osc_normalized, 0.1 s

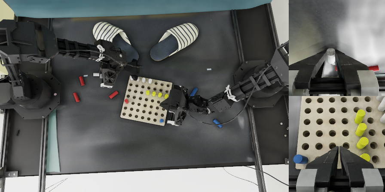R -73 -54 40, 19 72 -67, 97 -26 0, 0. L 82 200 12, 3 51 -86, -100 5 0, 12. Camera -219 23 875, 22 -1 -98, -5 -100 0

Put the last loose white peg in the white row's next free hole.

[0.000, 0.000, 0.000, 0.000, 0.000, 0.000, 1.00, 0.000, 0.010, 0.060, 0.011, 0.000, -0.001, 1.00]
